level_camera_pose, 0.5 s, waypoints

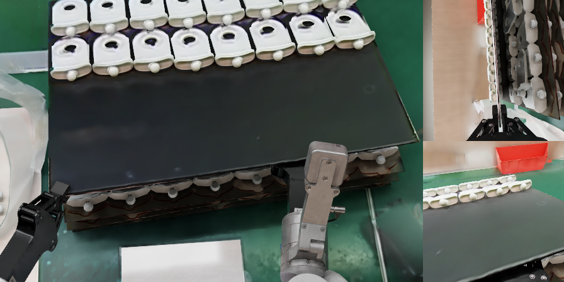R 131 797 377, 9 21 97, 100 1 -10, 56. L -193 765 283, 38 17 91, 3 98 -20, 4. Camera 905, 0 91 42, 100 0 0
R533699344509521597600501490056 L452691321538517591503598480004

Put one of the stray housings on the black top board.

R542697314491522597600501509040 L452691321538517591503598481000
